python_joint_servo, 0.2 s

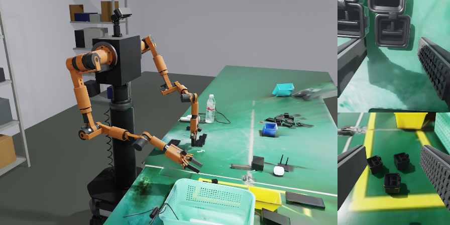R joints 102 -88 -81 -75 20 24 -23, 623 -343 105, 91 -1 -41, 0 -100 1, 55. L joints -118 -98 149 -67 -19 90 -60, 475 108 17, 1 0 -100, 5 -100 0, 54. Camera 935 -1682 909, -32 88 -34, 94 34 0
right.servo_j([1.788, -1.535, -1.421, -1.306, 0.357, 0.411, -0.401])
right.gripper.move(0.055)
left.servo_j([-2.057, -1.717, 2.592, -1.177, -0.333, 1.563, -1.043])
left.gripper.move(0.054)

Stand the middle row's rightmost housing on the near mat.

right.servo_j([1.789, -1.539, -1.419, -1.301, 0.353, 0.412, -0.401])
right.gripper.move(0.056)
left.servo_j([-2.054, -1.731, 2.564, -1.163, -0.312, 1.564, -1.021])
left.gripper.move(0.021)
